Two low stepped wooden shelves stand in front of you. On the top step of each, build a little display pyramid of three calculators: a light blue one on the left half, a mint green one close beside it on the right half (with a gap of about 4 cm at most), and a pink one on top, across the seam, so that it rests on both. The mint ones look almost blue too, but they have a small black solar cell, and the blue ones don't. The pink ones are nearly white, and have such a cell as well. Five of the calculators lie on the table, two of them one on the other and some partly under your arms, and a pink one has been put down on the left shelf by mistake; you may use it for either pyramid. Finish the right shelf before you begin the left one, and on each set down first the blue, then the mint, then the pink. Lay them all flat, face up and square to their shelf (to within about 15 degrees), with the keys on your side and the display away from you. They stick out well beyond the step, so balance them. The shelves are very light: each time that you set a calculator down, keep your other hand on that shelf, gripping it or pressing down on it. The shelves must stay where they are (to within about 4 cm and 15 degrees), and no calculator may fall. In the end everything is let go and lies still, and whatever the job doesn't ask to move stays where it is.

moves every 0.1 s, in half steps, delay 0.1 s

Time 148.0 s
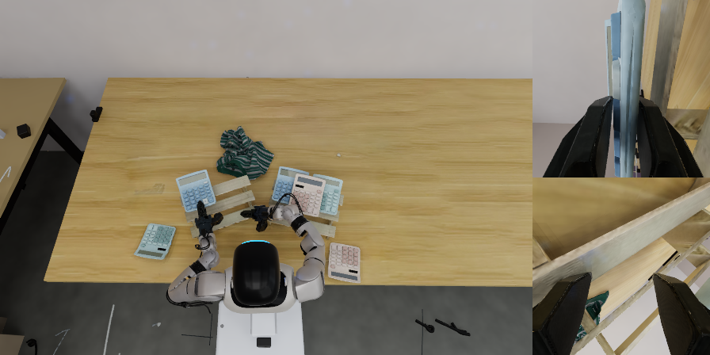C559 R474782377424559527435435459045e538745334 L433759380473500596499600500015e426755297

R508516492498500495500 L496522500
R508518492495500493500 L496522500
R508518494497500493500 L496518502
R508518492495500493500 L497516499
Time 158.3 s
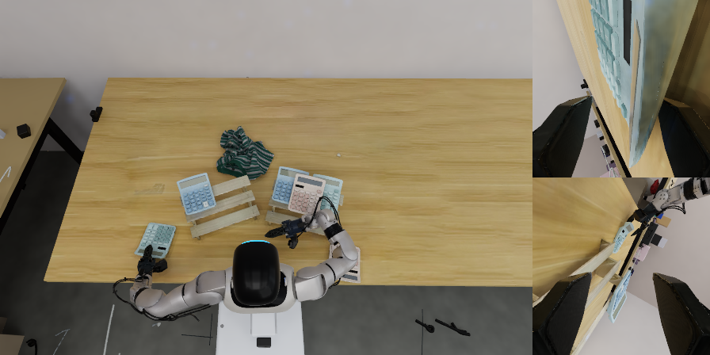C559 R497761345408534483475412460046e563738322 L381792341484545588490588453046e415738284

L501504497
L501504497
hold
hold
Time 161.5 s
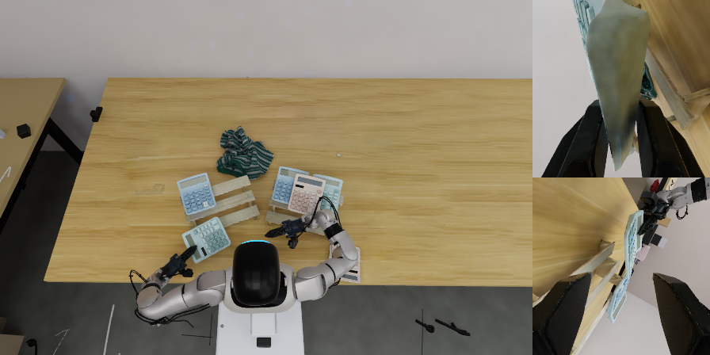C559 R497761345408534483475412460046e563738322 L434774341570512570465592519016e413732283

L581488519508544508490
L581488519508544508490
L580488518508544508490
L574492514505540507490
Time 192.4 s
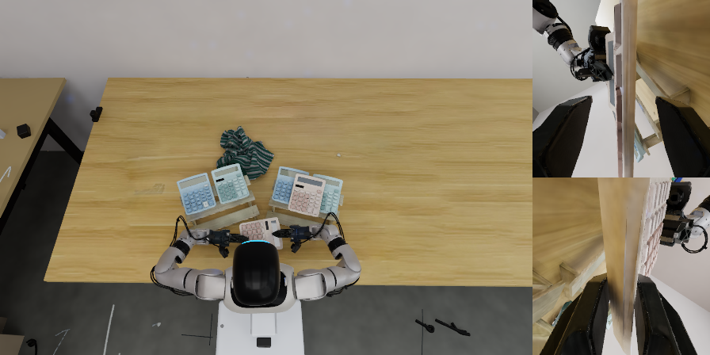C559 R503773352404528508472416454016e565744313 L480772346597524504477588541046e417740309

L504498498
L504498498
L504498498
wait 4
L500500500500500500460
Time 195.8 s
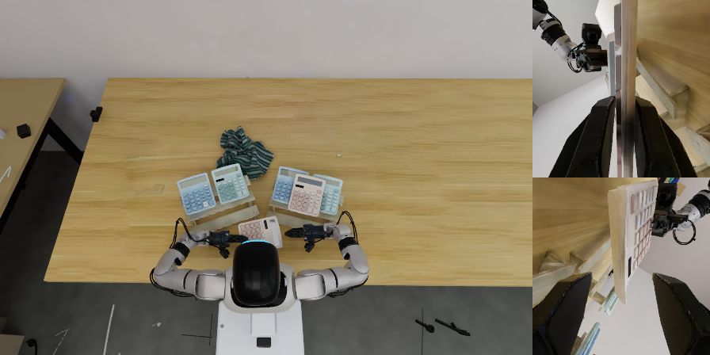C559 R516769351404528507472416454045e569737311 L479772346597521510476589538012e417740307

R470506515503504488500 L474476546507456486490
R447510519503504486500 L473476547507454486490
R443508520502504484500 L472476545507454486490
R445508524502504484500 L469476544506454484490
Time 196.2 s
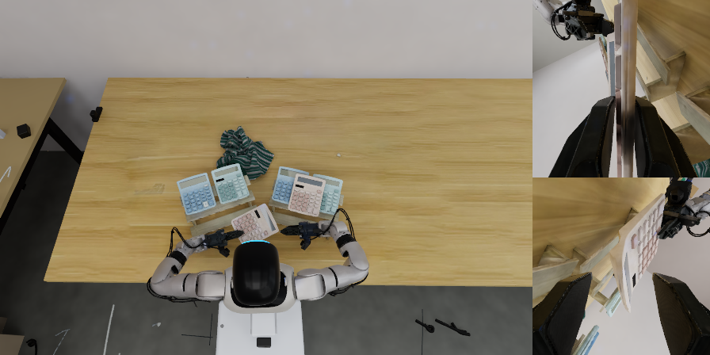C559 R510770355407536510464420452045e568737314 L474770353592512538474591532012e416741300

R446508526502504484500 L469476544506454484490
R447510528502504484500 L469476544506452484490
R447510528502506484500 L470476541504454485490
R449512529502506484500 L469476540504454485490
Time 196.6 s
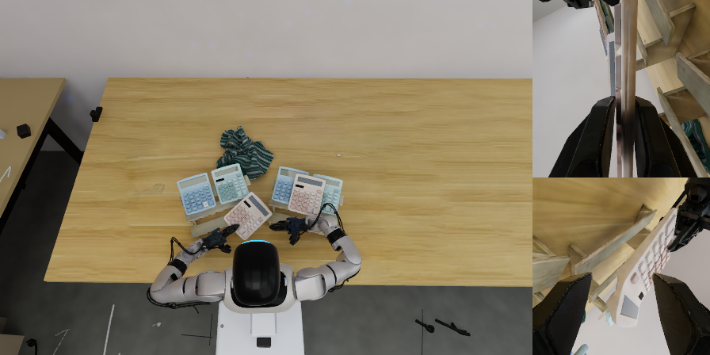C559 R501770359411543513456425451045e564739319 L470767359581505559475593527012e416743295

R450512531500506485500 L468476538503454486490
R451512532500506485500 L470478535503454486490
R451512532500506485500 L469478533503454486490
R452514534502506484500 L470480531503454486490
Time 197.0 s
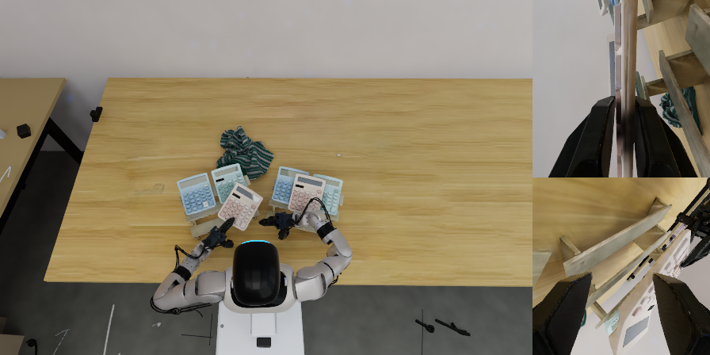C559 R492772365415550517448430451045e558741325 L466764365562498578477595521012e419747290

R451514537502506484500 L470480531500456485490
R451514537502508484500 L471480528500456485490
R451512539502508484500 L472480525501456487490
R460512533501508487500 L473482523501456487490
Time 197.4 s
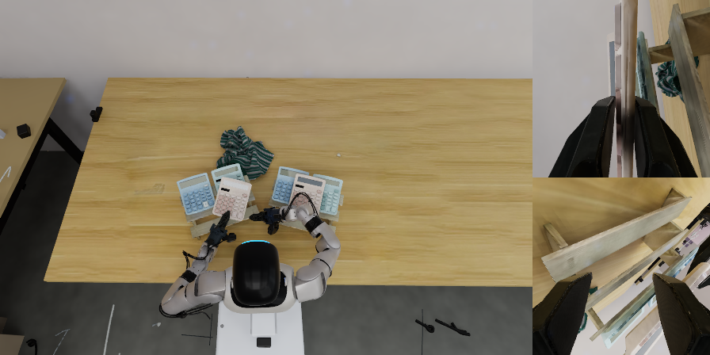C559 R481774371421558520440436452045e548741332 L460761372535493593484598514012e425754288

R467514530501506488500 L474482520499458487490
R479524522500504491500 L478484519498458486490
R483530516503502492500 L479480518499458487490
R491534510 L484482514500464489490
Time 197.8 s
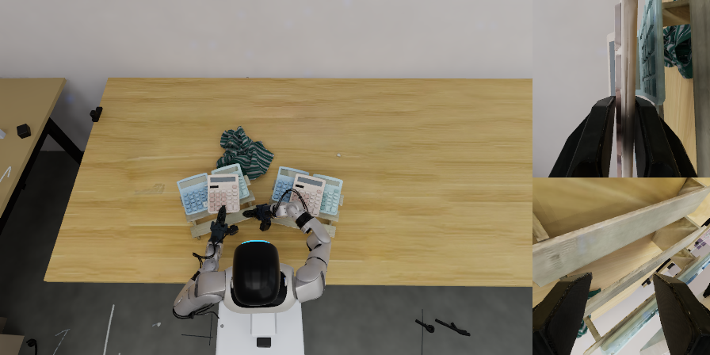C559 R477777375425563522435439454045e542741335 L455759376508492599491599508012e432760288

R494528507 L488486507499474494490
R497526503 L493488505500482496490
R496524502 L497488503501486497490
R496520500 L499490503502488499490
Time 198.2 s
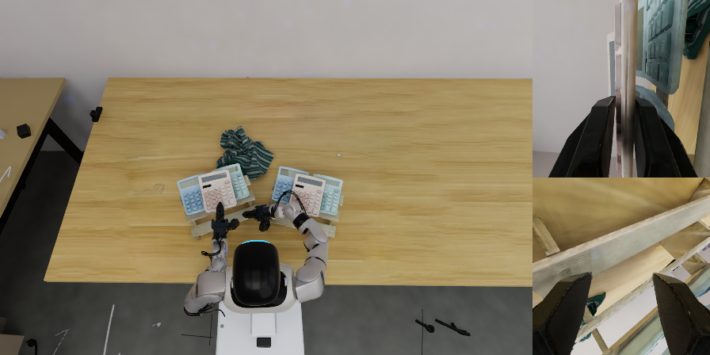C559 R477782376426563523435440454045e540742336 L452757378493493599496600507012e438764291

R496518500 L501492502502490499490
R497518497 L503492501502492499490
R498524496 L503492501502492499490
R500524496 L504494500
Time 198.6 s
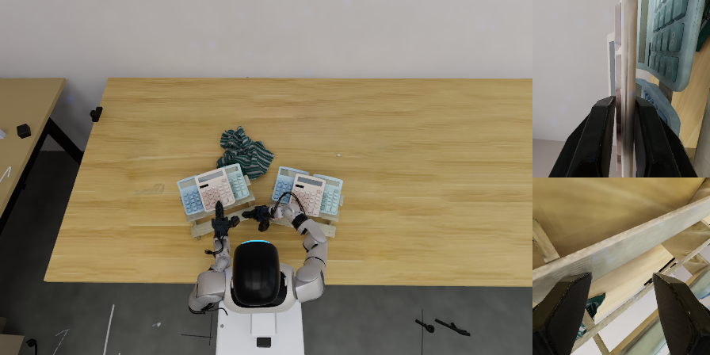C559 R476782377424560524436439453045e539742335 L451756379486494599498600506012e441765292

R503524492498500495500 L506494499
R504522489497498493500 L510494498
R504520489497498493500 L510494498
R504522489497498493500 L510492498
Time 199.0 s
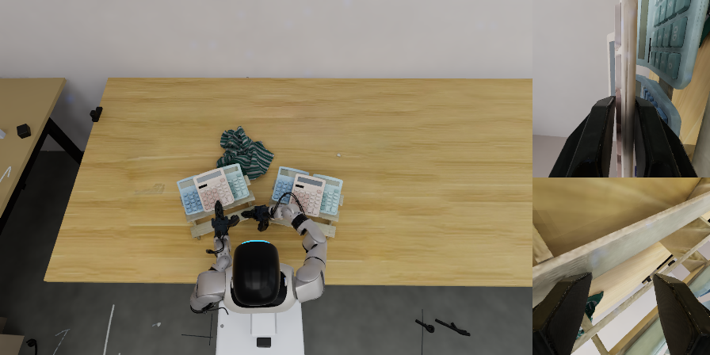C559 R475782377423559525437438453045e539743335 L450756379484494599498600506012e442765293

R504520489497498493500 L512494497
R505520491497498493500 L510494498
R505518491497500493500 L506494499
R505518491497500493500 L504496498
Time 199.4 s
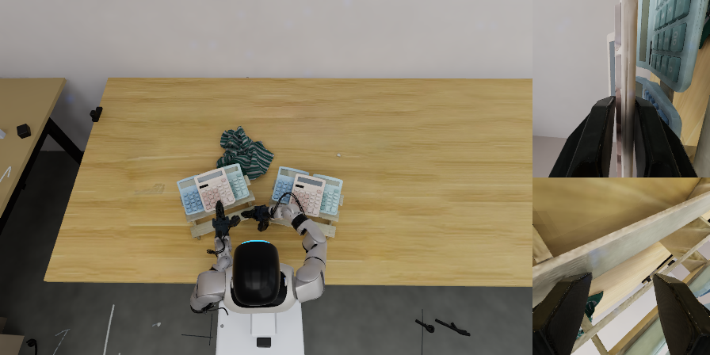C559 R475782377423559525437438453045e539743335 L452756379485493599497600506012e442765293

R505518491497500493500
R504520489497498493500
R506520489497498493500
R504518489497498493500
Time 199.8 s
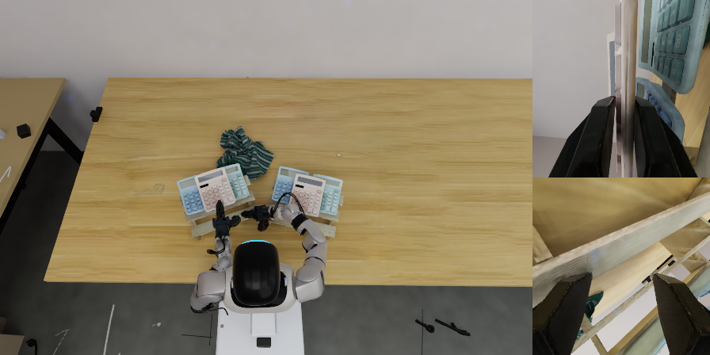C559 R475782377423559525437438453045e539743335 L452755379485493599497600507012e442765293

R505518491497500493500
R505518491497500493500
R505518491498498495500
R506520489495498493500
R507518490495498493500
R505518491497500493500
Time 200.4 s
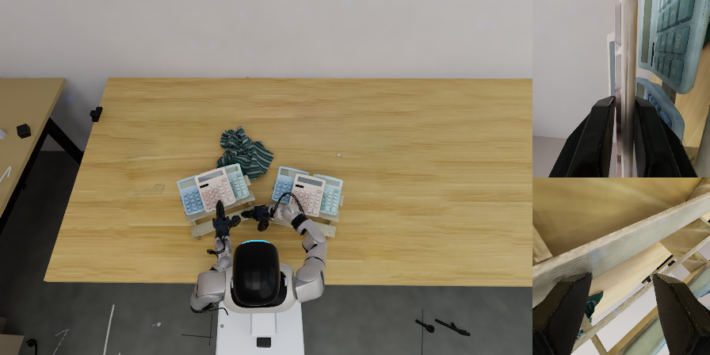C559 R475782377423559525437438452045e539743335 L452755379485493599497600507012e442765293

R505518491498500495500
R505518491498500495500 L498506501
R507518490495500493500 L498512501
R506518489495498493500 L498520501
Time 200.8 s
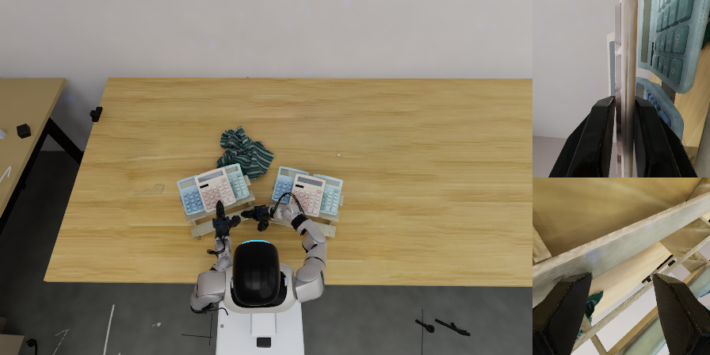C559 R475782378423559525437439452045e539743335 L452756379485492599497600507012e442765293

R506520489495498493500 L496526502
R507518490497498493500 L496524502
R505516491496498495500 L496522502
R505516491496498495500 L496518502
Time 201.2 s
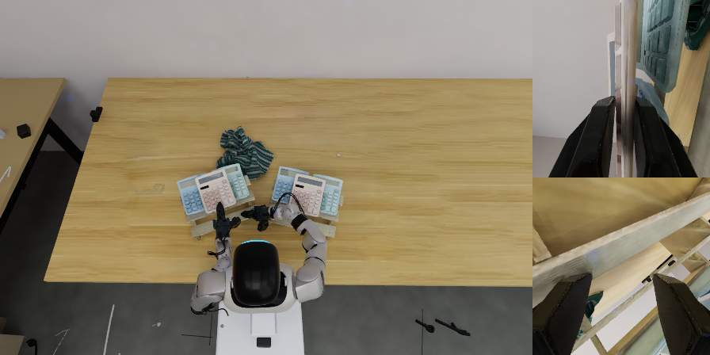C559 R475782378423559525437438452045e539743335 L452759379485492599496600507012e442765292

R505516491496498495500 L496518502
R505516491497498493500 L496518502500502500490
R505516491497498493500 L495514502
R505516491497498493500 L496510502
